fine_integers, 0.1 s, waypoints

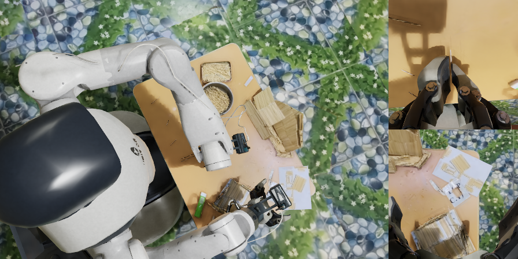R 453 -254 169, 79 10 -60, 13 -99 0, 126. L 323 -52 35, 2 1 -100, -11 -99 -2, 0. Camera 227 -128 1431, 5 14 -99, 92 -38 0
45311,-25391,16862,-27539,-1764,-13792,12620,32332,-5213,3459,-31210,1662,-313,29

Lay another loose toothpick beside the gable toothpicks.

45311,-25391,16862,-27539,-1764,-13792,12620,25481,-3461,3459,-31363,1032,-23,0
